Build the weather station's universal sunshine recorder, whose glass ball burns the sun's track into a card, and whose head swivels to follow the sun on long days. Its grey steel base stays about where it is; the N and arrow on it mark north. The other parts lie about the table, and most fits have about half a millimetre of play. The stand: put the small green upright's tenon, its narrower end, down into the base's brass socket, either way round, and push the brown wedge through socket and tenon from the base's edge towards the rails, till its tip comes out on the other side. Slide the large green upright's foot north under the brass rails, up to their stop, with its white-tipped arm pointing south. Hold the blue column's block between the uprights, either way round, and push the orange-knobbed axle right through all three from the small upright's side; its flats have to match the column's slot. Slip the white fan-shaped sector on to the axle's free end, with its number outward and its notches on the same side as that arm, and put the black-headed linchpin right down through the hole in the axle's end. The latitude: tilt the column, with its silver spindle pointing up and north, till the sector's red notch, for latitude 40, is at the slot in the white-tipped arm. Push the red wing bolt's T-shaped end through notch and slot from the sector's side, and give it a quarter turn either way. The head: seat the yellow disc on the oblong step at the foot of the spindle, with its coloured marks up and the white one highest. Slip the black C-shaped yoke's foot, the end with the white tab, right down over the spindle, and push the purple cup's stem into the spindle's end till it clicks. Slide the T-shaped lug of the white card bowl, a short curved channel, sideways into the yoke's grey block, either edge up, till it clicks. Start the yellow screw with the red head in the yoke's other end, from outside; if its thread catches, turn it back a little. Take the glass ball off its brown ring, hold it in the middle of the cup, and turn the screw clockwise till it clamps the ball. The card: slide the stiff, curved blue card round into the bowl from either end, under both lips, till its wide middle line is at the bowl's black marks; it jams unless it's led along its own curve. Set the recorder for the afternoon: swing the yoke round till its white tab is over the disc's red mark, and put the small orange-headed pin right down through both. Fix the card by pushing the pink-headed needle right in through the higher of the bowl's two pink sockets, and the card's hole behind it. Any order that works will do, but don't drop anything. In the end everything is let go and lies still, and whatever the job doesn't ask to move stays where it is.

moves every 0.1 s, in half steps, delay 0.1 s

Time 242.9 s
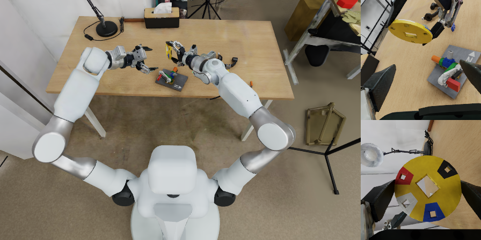C561 R487673442433527570522596484087e588653314 L473674425569547554532548418078e384663305

R513526486484516489490 L497560444491482496492
R513528484484516489490 L497560442491482496500
R515528487482516488490 L497560442493482496500
R518534483478518485490 L497560442493482496500e480512439
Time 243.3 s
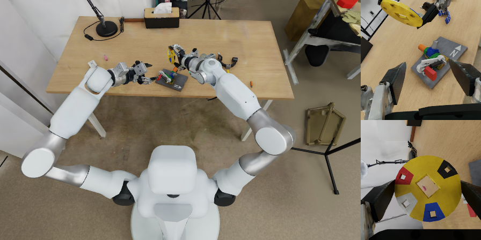C561 R490679439445541572527591469087e584650310 L471685415563548561545541421061e376668294

R524534484477522485490 L497560442491482494500e488506436
R524534482477524485490 L497536465494490499500
R524536482475524483490 L501516486
R524536482475524483490 Le520474480
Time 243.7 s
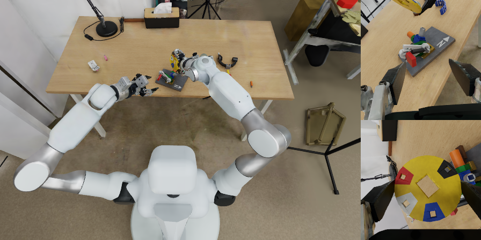C561 R495687435462560571530580448087e576646308 L471694407558549565554536424061e374670285

R526534485475526483490 Le526466475
R526534483475524485490 L496498501
R524532484477522485490e463500523
R515520495487516491490e487506526 Le522474480
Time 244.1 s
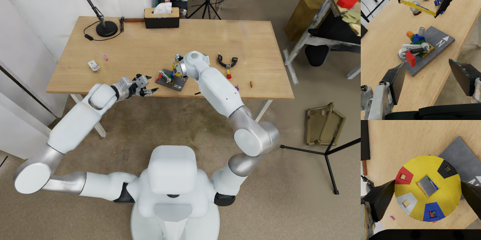C561 R501695431482576562528565429087e565643308 L471694406558550564554536424061e377666283

R498522498491510494490 Le529466475
R495526495489508494490 L496498499
R494526499491508494490
R495520505495506497490e500512529
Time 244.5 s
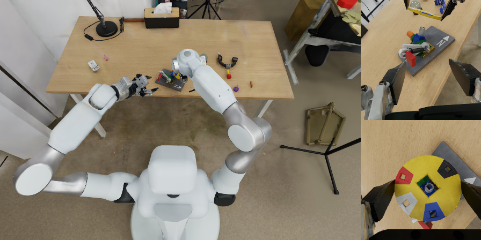C561 R502699430490581558525558423087e561644312 L471694407558550565554536424061e379664281

R491514504e512514529 Le526474481
R485514503 Le531470480
R485510501
R487512503
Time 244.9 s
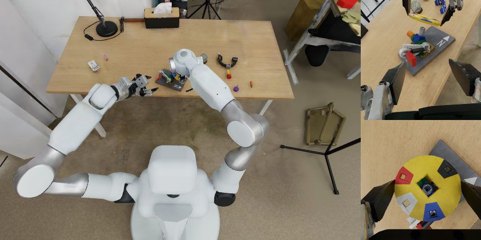C561 R501703431493583556524556421087e562646317 L470694407558550565554536424061e382661279

R487512503e505510517
R492508500e507508516
R495504497 Le516486491
Le512488492
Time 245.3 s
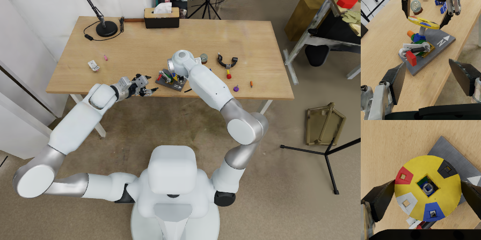C561 R500704431493582556524556421087e562647319 L470694407558550565554536424061e383660278

hold
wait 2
R498502500
R498504500502500502490
R496504499501500504490
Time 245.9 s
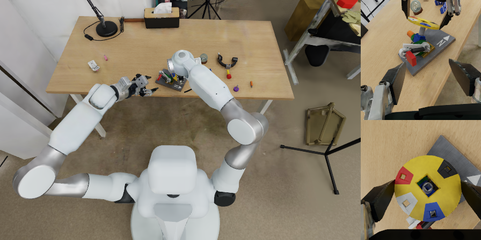C561 R499704431492582556524556421087e562647319 L470694407558550565554536424061e384659278

R498504500501500506490
R493506503e514510513
R489512504e507510518
R483516503
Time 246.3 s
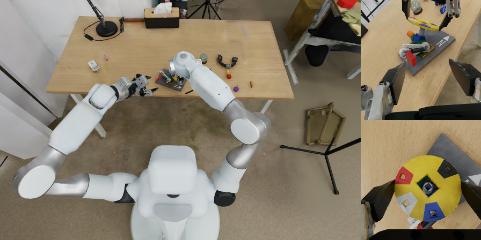C561 R499705431490581557522558421087e565648320 L470694407558550565554536424061e384659278

R485514505
R484514507
R487514505
R491508504
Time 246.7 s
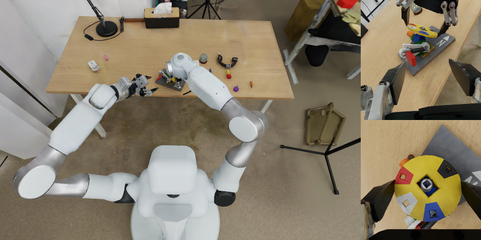C561 R496708432490582557522557421087e564649322 L470694407558550565554536424061e384659278

R489508504
R487510505
R491508504
R495504503
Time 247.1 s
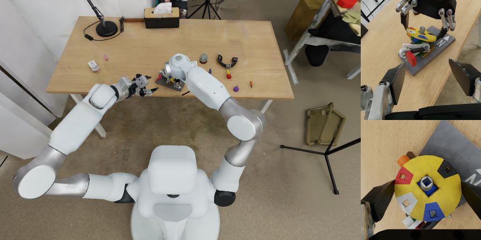C561 R494710433490582557522557421087e563649324 L470694407558550565554536424061e384659278

R493502503
R493502503
R496502501e502506509
Re505506507
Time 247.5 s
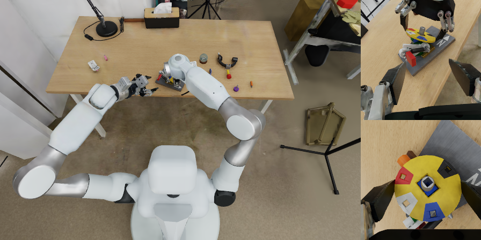C561 R494710433490582557522558421087e562650324 L470694407558550565554536424061e384659278

hold
hold
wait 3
R498502502498500498490
R496504501
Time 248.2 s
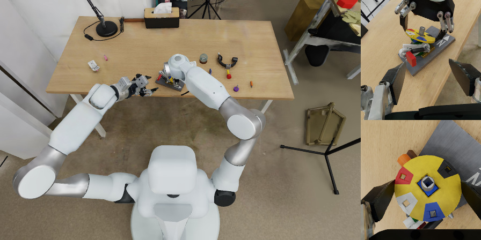C561 R494710433490582557522557421087e562650325 L470694407558550565554536424061e384659278

R495504503499500496490
R495504503499502496490
R495504503
R498504502
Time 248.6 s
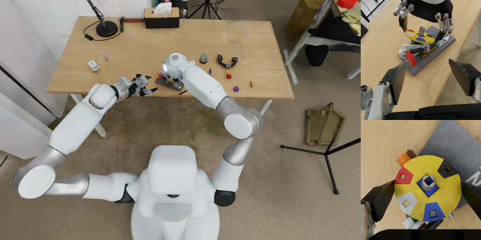C561 R493711434492583556522556420087e560650326 L470694407558550565554536424061e384659278

R498504502
R498504502
R496504501
R496504501
R498504502
R498504502
R498504502
R498504502
R496504501
R496504501
R498504502
R498502502500500500514
R500500500500500500513
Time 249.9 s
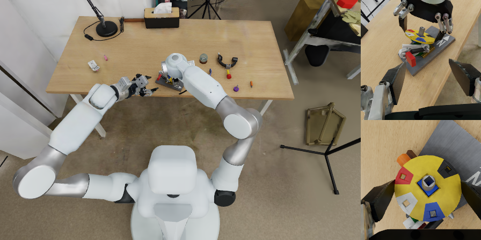C561 R493711434493583556522556420087e560650326 L470694407558550565554536424061e384659278

R500500500500500500511
hold
R507474487500500502500
R509450473499500504500
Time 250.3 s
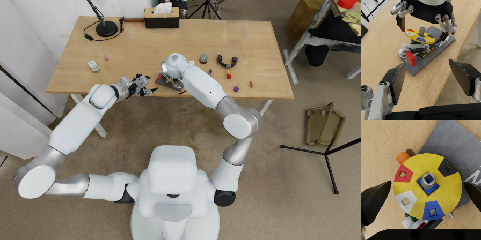C561 R493711433492583555522555420099e560650325 L470694407558550565554536424061e384659278

R519436486492498517500
R524442503486496528500
R537444518485498536500
R532446515482498537500
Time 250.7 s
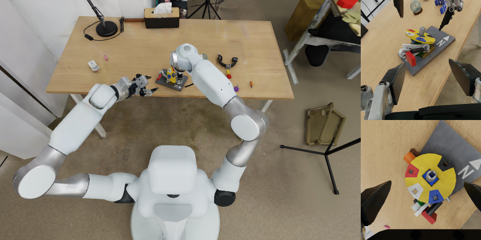C561 R495702430483585550519553417099e565650324 L470694407558550565554536424061e384659278

R533446517482498537460
R533448519485500536460
R535452519484502538460
R533454517486502538477
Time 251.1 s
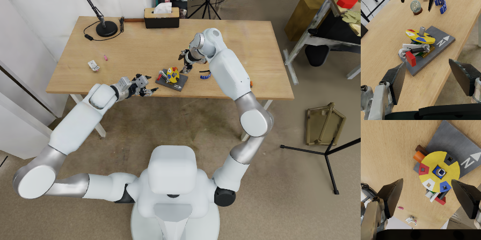C561 R502691432457583537507543410064e575656329 L470694407558550565554536424061e384659278

R535458517488504538488
R534460515488504538500
R534466515488504538500
R532470515488506538500e538526504
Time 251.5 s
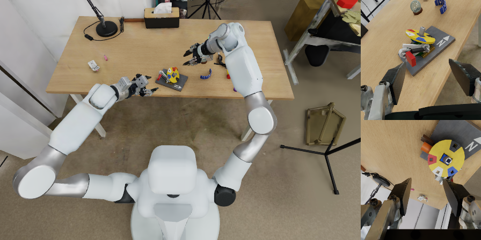C561 R507683435436571530495535406046e583663333 L470694407558550565554536424061e384659278

R532472515490508539500e544524497
R535476517490510537500
R536480513489510536500
R530478512489510536500
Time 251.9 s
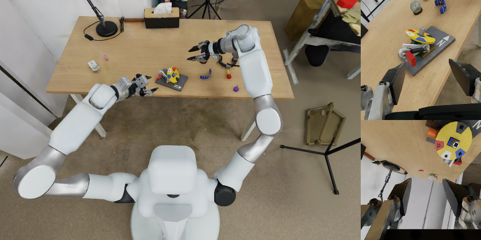C561 R512678437422555529483526405046e590668334 L470694407558550565554536424061e384659278

R529478510490510539500
R529480510490510539500
R529484510489510536500
R527484509491512535500
